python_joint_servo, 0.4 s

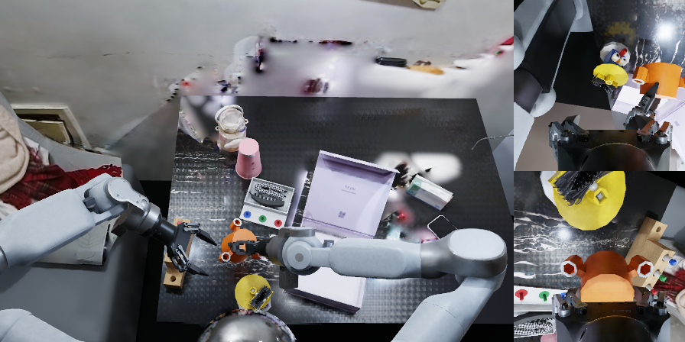R joints 14 50 -79 120 -49 3 -40, 405 34 146, 35 52 -78, -28 85 44, 79. L joints -58 -26 119 -109 110 -4 -58, 318 106 263, -25 -74 -62, 96 -13 -23, 88. Camera -31 -5 1344, 49 0 -87, 3 -100 1
right.servo_j([0.245, 0.865, -1.371, 2.101, -0.851, 0.047, -0.706])
right.gripper.move(0.079)
left.servo_j([-1.018, -0.453, 2.076, -1.900, 1.922, -0.065, -1.010])
left.gripper.move(0.088)

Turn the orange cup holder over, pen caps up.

right.servo_j([0.151, 0.667, -1.351, 2.147, -0.909, -0.027, -0.382])
right.gripper.move(0.038)
left.servo_j([-0.980, -0.366, 2.042, -1.821, 1.720, -0.010, -1.068])
left.gripper.move(0.101)
